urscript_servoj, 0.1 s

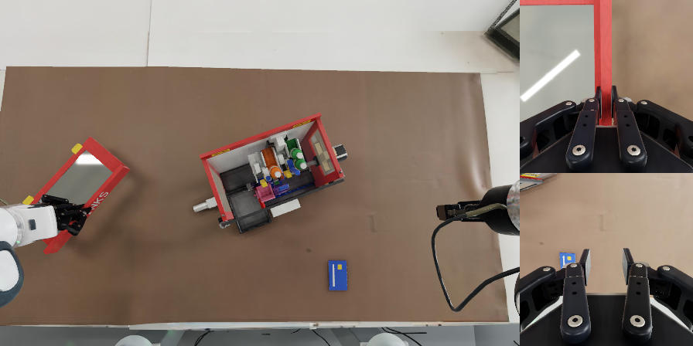R joints 25 -19 -18 -112 -6 94 7, 456 -364 338, -1 1 -100, 6 -100 -1, 37. L joints -25 -18 35 -147 -5 142 55, 465 479 105, 20 -18 -96, -63 -78 2, 13. Camera 451 20 890, 14 -2 -99, 0 -100 2
servoj([0.4405, -0.3341, -0.3057, -1.9531, -0.1054, 1.6321, 0.1226]) # right
rq_move(148) # right
servoj([-0.4382, -0.3135, 0.6110, -2.5590, -0.0796, 2.4697, 0.9584]) # left
rq_move(217) # left

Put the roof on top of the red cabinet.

rq_move(149) # right
servoj([-0.3485, -0.5901, 0.4247, -2.6092, 0.0314, 2.2816, 0.7335]) # left
rq_move(254) # left
